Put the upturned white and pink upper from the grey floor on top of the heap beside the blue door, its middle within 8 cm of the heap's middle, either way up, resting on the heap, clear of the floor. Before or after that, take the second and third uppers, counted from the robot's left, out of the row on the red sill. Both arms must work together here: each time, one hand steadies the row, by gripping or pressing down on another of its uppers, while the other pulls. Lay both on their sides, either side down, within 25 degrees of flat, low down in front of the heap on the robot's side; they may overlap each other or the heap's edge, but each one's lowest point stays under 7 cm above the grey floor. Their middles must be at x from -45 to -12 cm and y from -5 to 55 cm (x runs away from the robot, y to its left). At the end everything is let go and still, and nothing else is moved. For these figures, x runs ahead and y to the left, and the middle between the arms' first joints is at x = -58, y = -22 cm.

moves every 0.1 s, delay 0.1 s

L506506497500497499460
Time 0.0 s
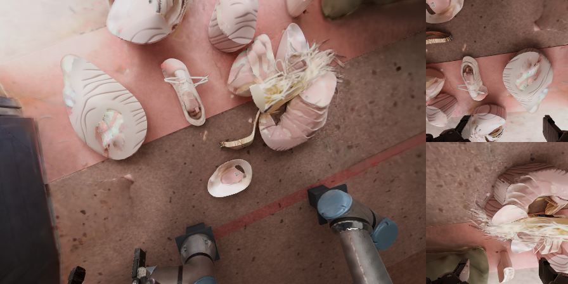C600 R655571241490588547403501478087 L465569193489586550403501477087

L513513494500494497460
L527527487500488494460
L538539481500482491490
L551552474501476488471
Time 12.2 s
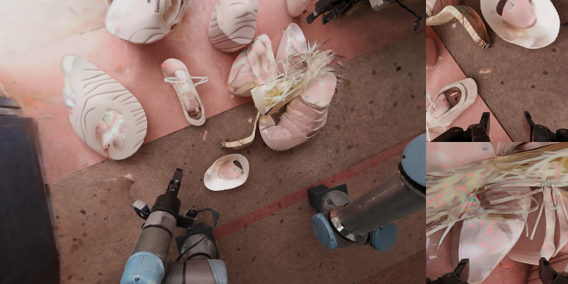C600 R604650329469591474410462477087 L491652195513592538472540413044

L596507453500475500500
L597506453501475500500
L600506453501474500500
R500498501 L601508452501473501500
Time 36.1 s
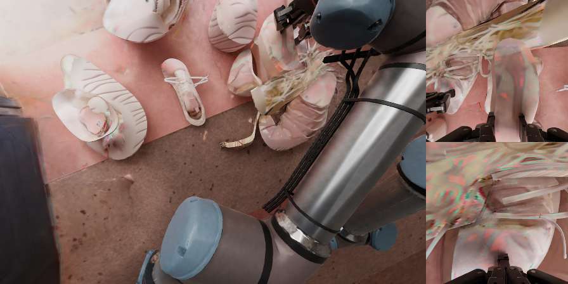C600 R601672323469591474410463477000 L558616306510599503406510468029

L419482479504505489490
L405486474503504492490
L396490471502503495490
L393493467502503496490
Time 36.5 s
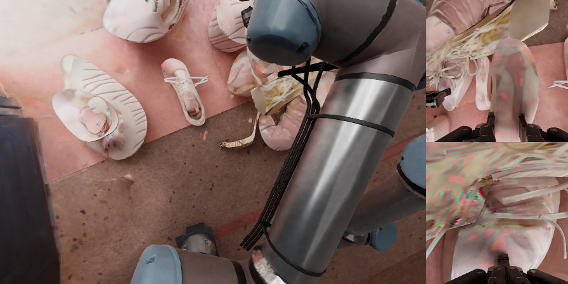C600 R601672323469591474410463477000 L538612301519598505406520473029

L393495463502502496490
L401499455502502496490
L409502447501502496490
L423506435502502492490
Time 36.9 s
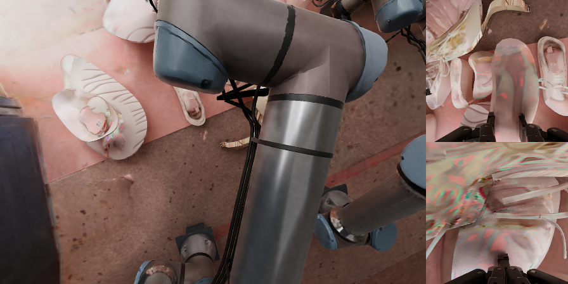C600 R601672323469591474410463477000 L512612292522597506406523475029

L435510426503502488490
L450514413504501485490
L462518404505501483490
L473521395505501481490
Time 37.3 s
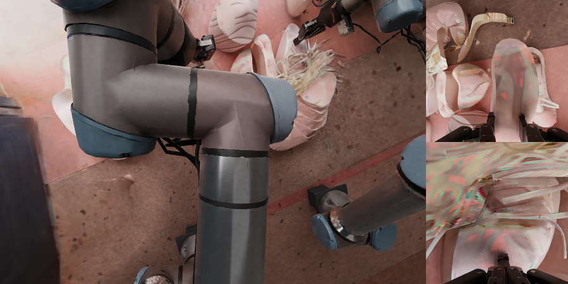C600 R601672323469591474410463477000 L497615274532595508408533477030

L480523389505501481490
L484525386505501480490
L486525384505501481490
L487526383505501481490
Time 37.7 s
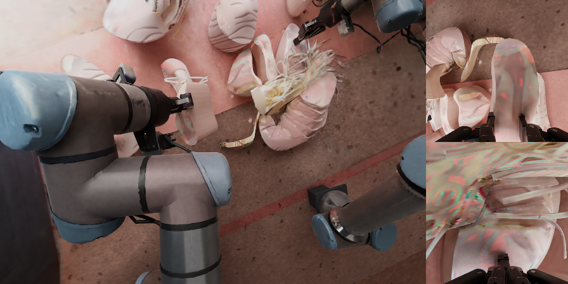C600 R601672323469591474410463477000 L492620248547588511415548479030

L488526383505501481490
L488526383505501480490
L489526383505501480490
L489529388505501480490
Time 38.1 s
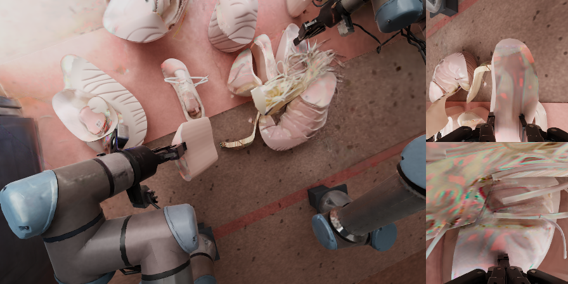C600 R601672323469591474410463477000 L488627220560579513423562482029

L490532393506501480490
L492539401506500480490
L494545409506500480490
L496556419506499478490
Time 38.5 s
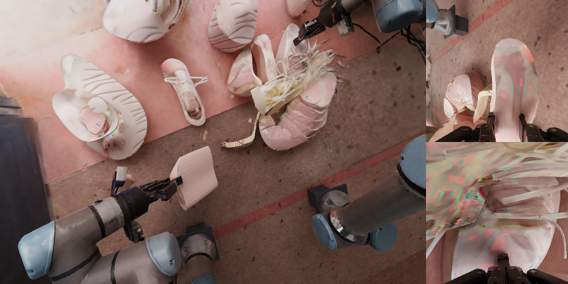C600 R601672323469591474410463477000 L485636194573567516435574485029

L497566426506498476490
L499579439506498474490
L501588448506497473490
L503591458506497474490
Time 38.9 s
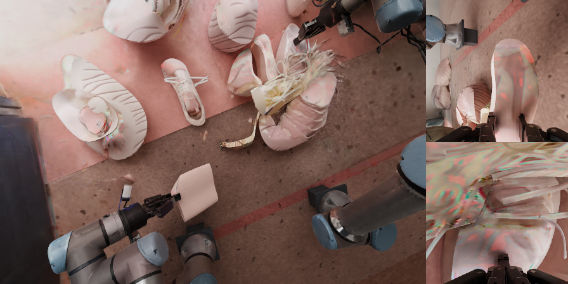C600 R601672323469591474410463477000 L484652178584550519451586489029

L503592464506497475490
L503582473506497479490
L503572479505498483490
L502558487503498489490
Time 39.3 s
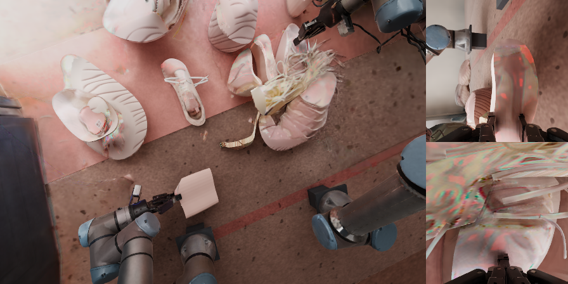C600 R601672323469591474410463477000 L485674170592532523469595492029

L502548492502499493490
L501536495501499497490
L501528498
L500518499
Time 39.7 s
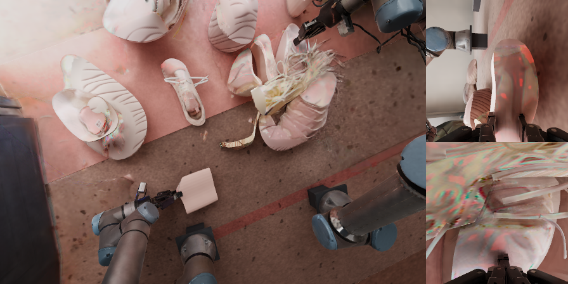C600 R601672323469591474410463477000 L485685168593526524475597494029

L500511500
L500506500
L500503500
hold
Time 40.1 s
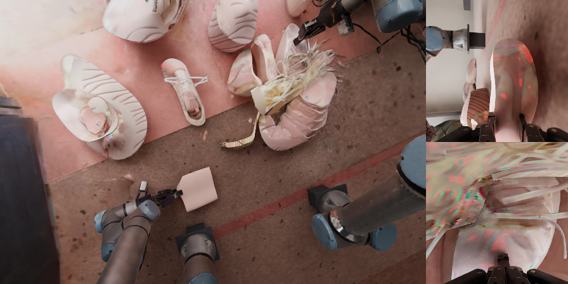C600 R601672323469591474410463477000 L485687168593526525475597494029

hold
hold
L494499498500501500520
L489497496500501500520
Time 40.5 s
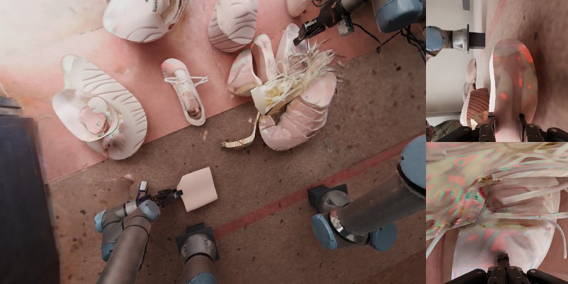C600 R601672323469591474410463477000 L485687168593526525475597494029

L477491494500501500520
L467485492500500500520
L470466499498500506516
L476448505497501512500
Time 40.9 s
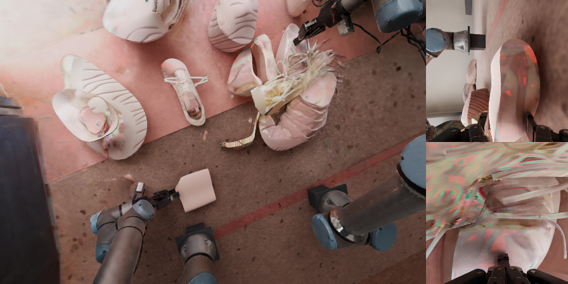C600 R601672323469591474410463477000 L480685166593526524475597494049

L485428514495502519500
L493413520494502524500
L500409530494502527500
L505408538494502529500
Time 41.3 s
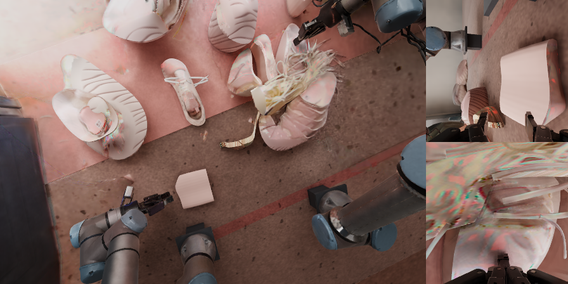C600 R601672323469591474410463477000 L476668170588542521459591490049

L509418549494502527493
L512427558494501526493
L515439571495500524493
L517449580496499522490
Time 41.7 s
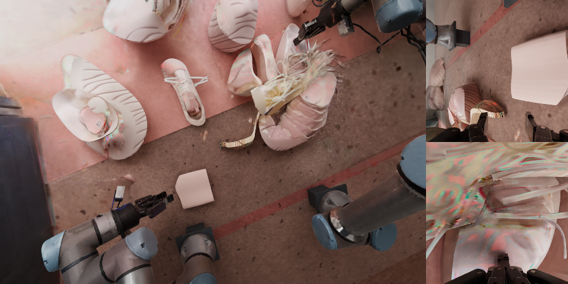C600 R601672323469591474410463477000 L478649182577562516440579486044

L520459590496499521500
L522466598496499520500
L523471603496499520500
L524475607496499519500
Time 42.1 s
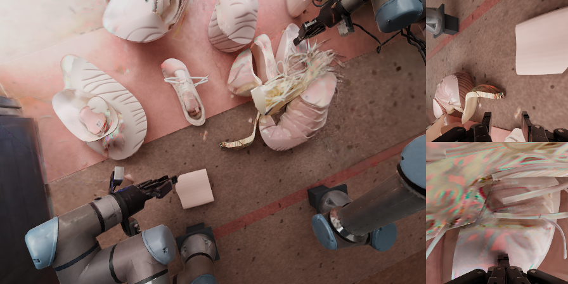C600 R601672323469591474410463477000 L482640204565575514427566483039

L524477608496499519500
L525477609496499519500
L525478609496499520500
L525478609496499520500
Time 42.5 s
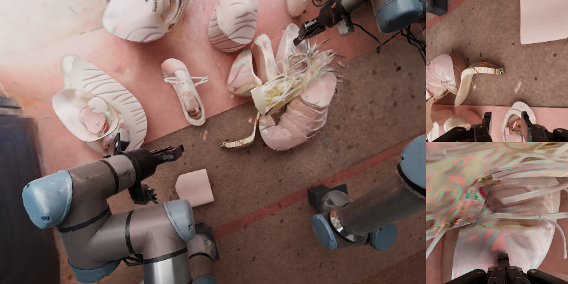C600 R601672323469591474410463477000 L487634230551585511417553480039

L525478608496499520500
L525478608496499520500
L527480605496499519500
L529481603496499519500
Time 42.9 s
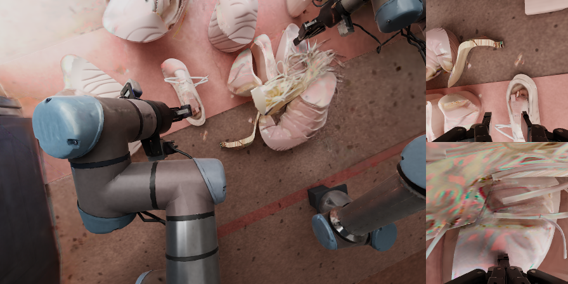C600 R601672323469591474410463477000 L493629256536593508410537478039

L535485597495499519500
L541488591495499520500
L550493583496499517500
L557498576497498515500
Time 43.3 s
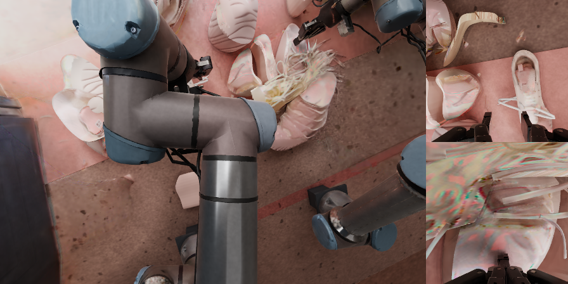C600 R601672323469591474410463477000 L501626280521598505405522476039

L567503567498498511500
L574508559498498508500
L584513550499498506500
L592517543499498504500
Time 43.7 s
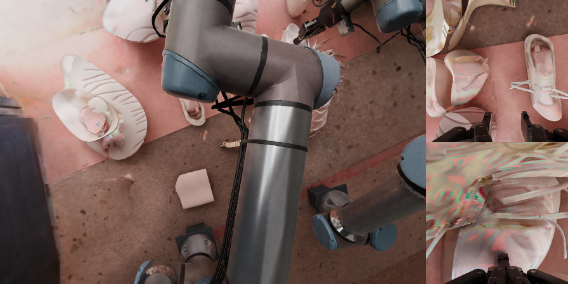C600 R601672323469591474410463477000 L517627296512599503404513474039

L598521537499498504500
L602524533499498503500
L601526530499498503500
L599528527499498503500
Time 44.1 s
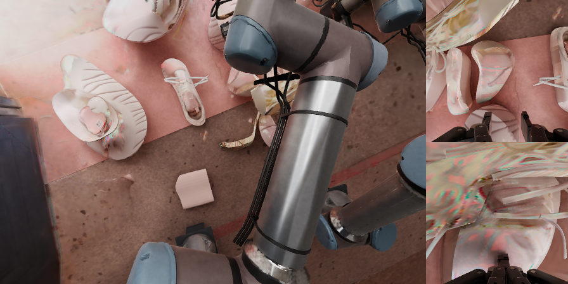C600 R601672323469591474410463477000 L541632305509600503404509473039

L588535523499499503500
L577542519
L559545514
L545545510
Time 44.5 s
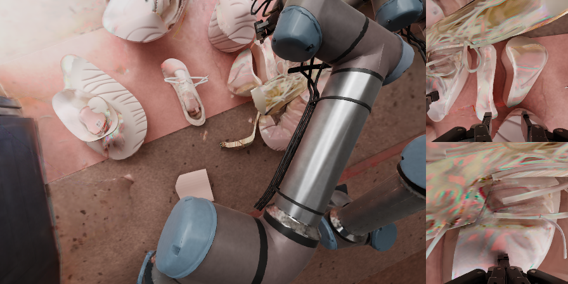C600 R601672323469591474410463477000 L561640311507600502404507472039

L530538507
L519531505
L511521503
L507513501
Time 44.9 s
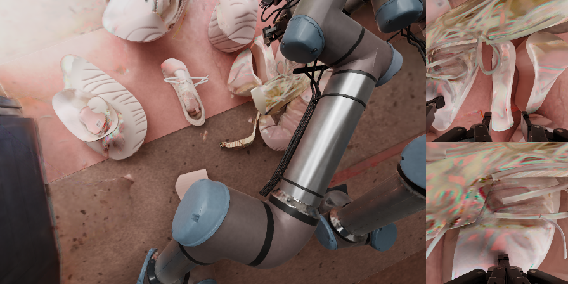C600 R601672323469591474410463477000 L568649312506600502404507472039

L504507500
L502504500
L501503499
L501502499
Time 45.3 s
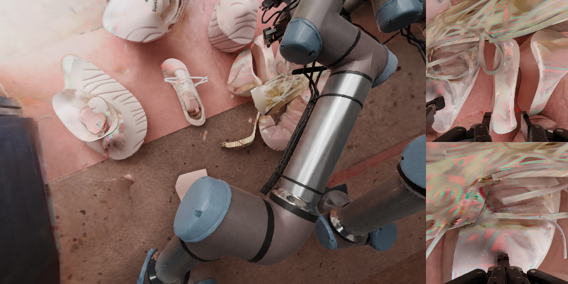C600 R601672323469591474410463477000 L569650313507600502404507472039

hold
hold
hold
hold
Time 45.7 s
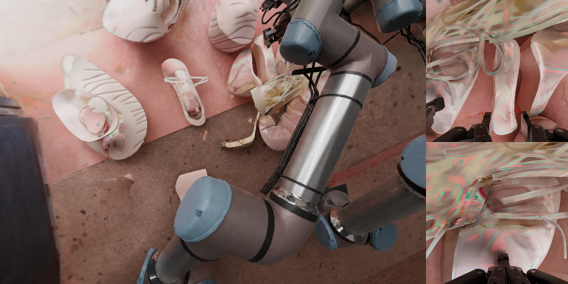C600 R601672323469591474410463477000 L569651312506600502404507472039

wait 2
R501502499 L501508500
R501503499 L502516499500499500500
R501503499 L504527498500498500500
R501502499 L505535496
R500502499 L505536497
R500502499 L504535497500498500500
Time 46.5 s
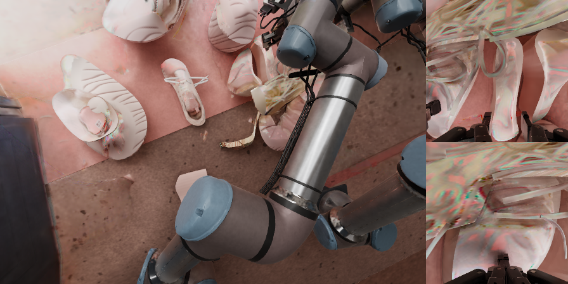C600 R601672323469591474410463477000 L570657312506600502405507470039

R500502499 L502530498
R500502499 L501525499
R501502499 L501521499
R501502499 L500518500
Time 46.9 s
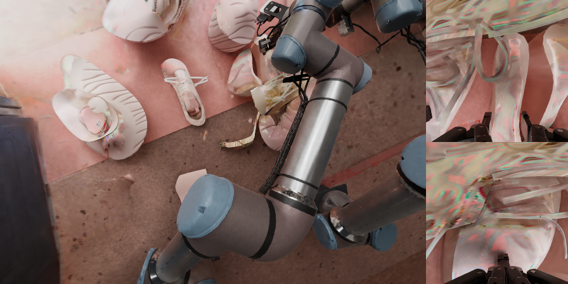C600 R601672323469591474410463477000 L570664311506600502405507469039

R501502499 L500517500
R501502499 L500516500
R500502499 L500512500
R500502499 L500508500
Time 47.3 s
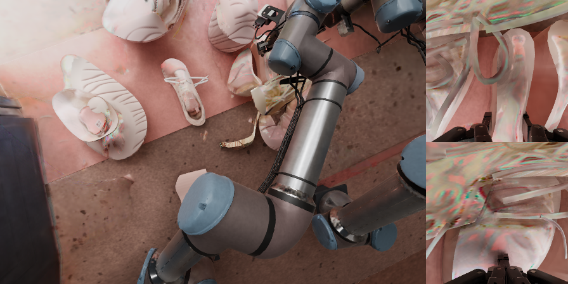C600 R601672323469591474410463477000 L570668311506600502405507469039

R500502499 L500505500
R500502499 L500503500
R501502499
R501502499
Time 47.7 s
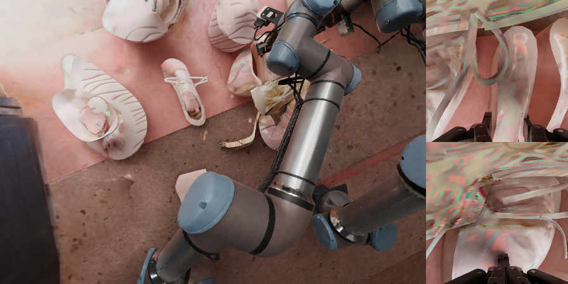C600 R601672323469591474410463477000 L570669311506600502405507469039

R501502499
R501502499
R500502499
R500502499
R500502499
R500502499
R501502499
R501502499 L500499500500500500460
R501502499 L500499500500500500460
R501502499 L500499500500500500460
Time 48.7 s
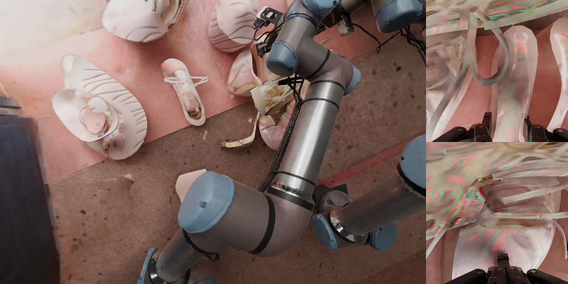C600 R601672323469591474410463477000 L570669311506600502405507469039

R500502499
R500502499 L500498500500500500473
R500502499 L500498500500500500478
R500502499 L500497500500500500478
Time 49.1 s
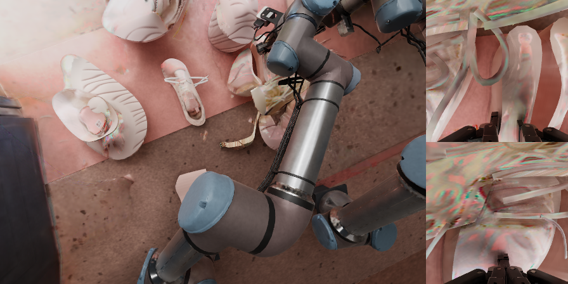C600 R601672323469591474410463477000 L570669311506600502405507469022

R501502499 L500496500500500500478
R501502499 L500486501
R501502499 L500477502
R501502499 L500464502
R500502499 L500454503
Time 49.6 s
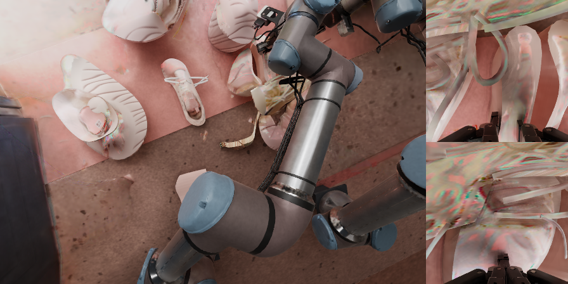C600 R601672323469591474410463477000 L570667311506600501405506469022

R500502499 L499443502
R500502499 L499434502
R500502499 L499428501
R501502499 L498424501
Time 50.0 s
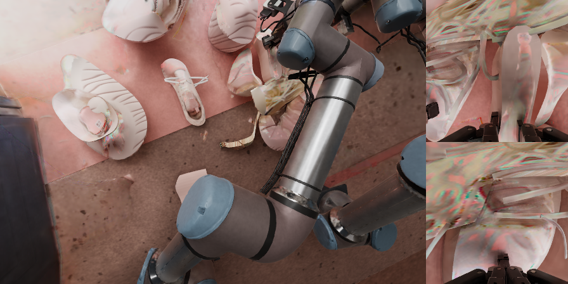C600 R601672323469591474410463477000 L570653312506600501405506469022

R501502499 L498424500
R501502499 L498425500
R501502499 L498436500
R500502499 L499447500
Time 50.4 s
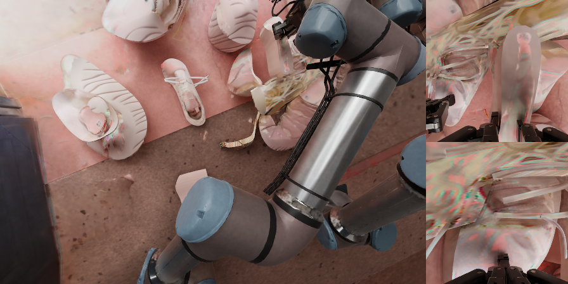C600 R601672323469591474410463477000 L570635312506600502405506469022

R500502499 L499467500
R500502499 L499480500
R500502499 L499489500
R501502499 L499495500
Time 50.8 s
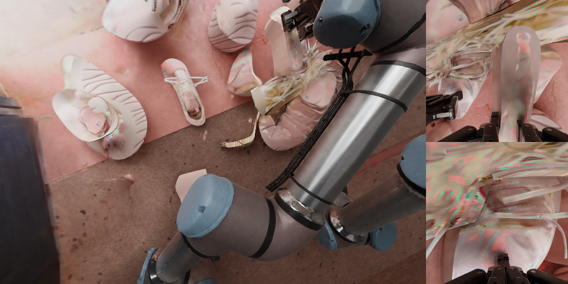C600 R601672323469591474410463477000 L570627311506600502405507469021

R501502499
R501502499
R501502499
R500502499
R500502499
R500502499
R500502499
R501502499
R501502499
R501502499 L494494499501501498490
R501502499 L488486497501501495490
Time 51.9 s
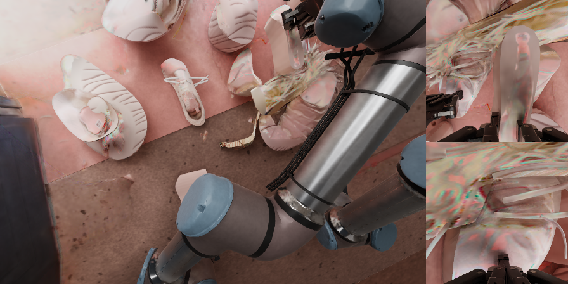C600 R601672323469591474410463477000 L570627312506600502405507469021

R500502499 L475473494502502491490
R500502499 L464461492504503488490
R502493499 L446464487503503489490
R504485500 L431469483503502491490
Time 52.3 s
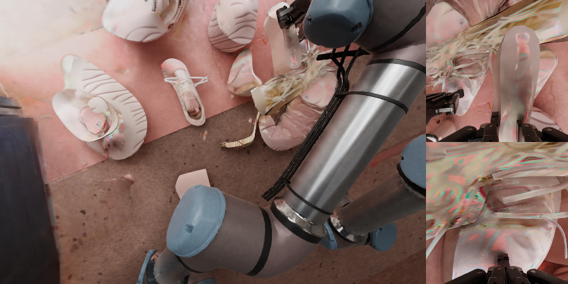C600 R601672323469591474410463477000 L563621310514599504405514471021

R509472502 L414478477502502493490
R513460504 L401485473502502495490
R519445510 L392490470502502496490
R523436513 L387493468501502497490
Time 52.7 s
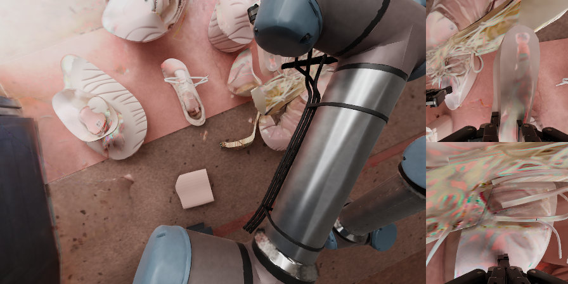C600 R603666323469591473410462477000 L542616305519598505406520473021

R526432514 L387495464501502497490
R528430515 L389497460501502497490
R524439513 L396500452501502496490
R521448511 L403502445502502495490
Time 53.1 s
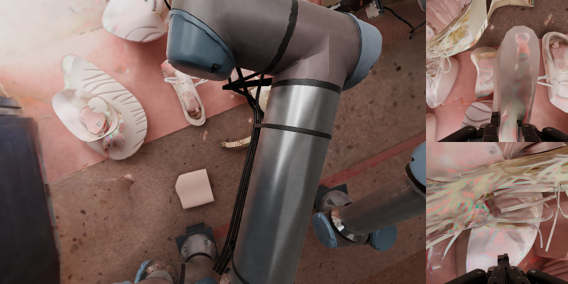C600 R609652326469591473410462478000 L515615297522597505406523475021

R514463507 L413505433502501491490
R509475505 L422508424503501489490
R505484503 L432511412503501486490
R503490502 L440514404504501485490
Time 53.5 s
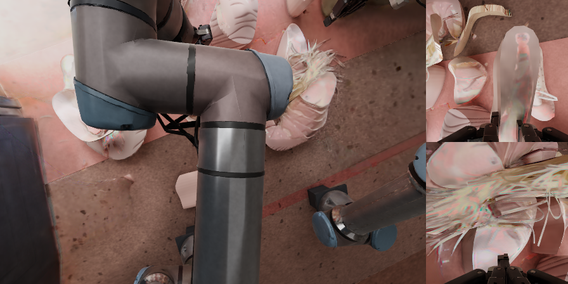C600 R612644328469591473410462477000 L494617281529595507408530476021

R502492502 L447516397504501484490
R502494501 L451517392504501484490
R501494501 L453518390505501483490
R501496501 L454518389505501483490
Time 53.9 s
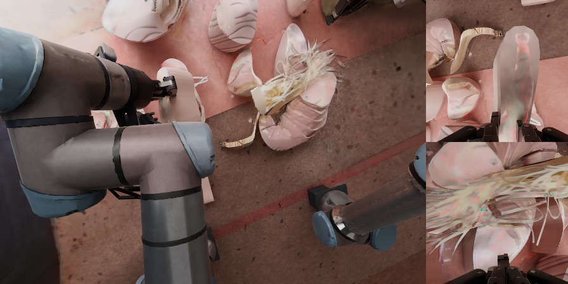C600 R613643328469591473410462477000 L480621256542590509412543478021

R500498500 L455518389505500483490
L455518389504500483490
L455518389504500484490
L455518388504501483490
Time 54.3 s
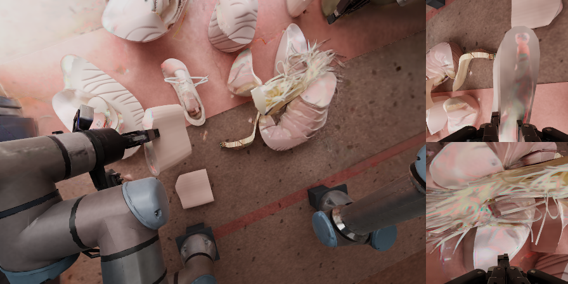C600 R613642328469591474410463477000 L469626230554583512419555480021

L456518388504501483490
L456518389505501483490
L458521392505500483490
L460523396505500483490
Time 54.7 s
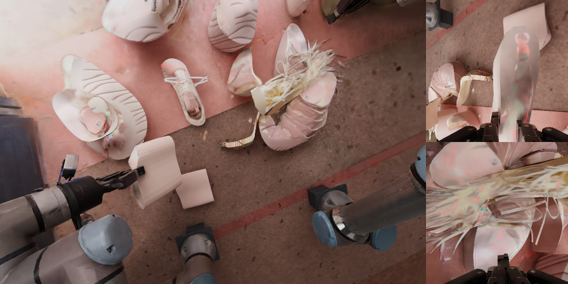C600 R613642328469591474410463477000 L457630203565575514427567483021

L464530404504500483490
L468536410504500483490
L474550419505500480490
L479560426506499478490
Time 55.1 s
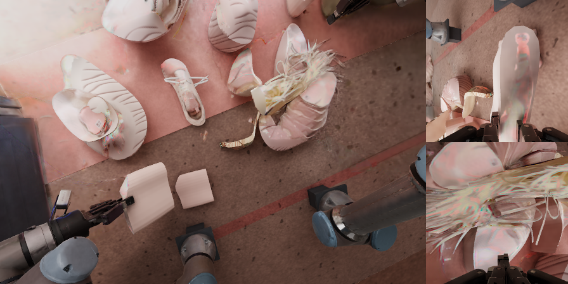C600 R613642328469591474410463477000 L448638180575564516437577486021

L486575438506498475490
L492585447506498474490
L497592457506497474490
L501596463506497474490
